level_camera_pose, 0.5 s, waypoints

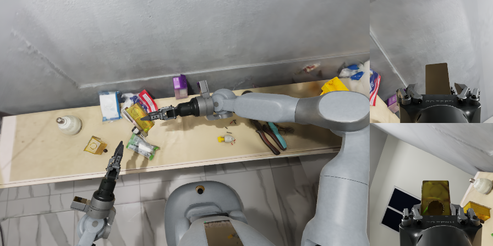R -160 655 195, -97 -11 -22, -19 90 40, 62. L -236 671 104, 32 -20 93, 36 -88 -31, 81. Camera 906, -3 97 26, 100 3 0
R460664299403489478481590540062 L441668276532480593536412469081

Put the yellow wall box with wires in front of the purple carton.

R475682300412533467496565575021 L422679271545516588576442471080
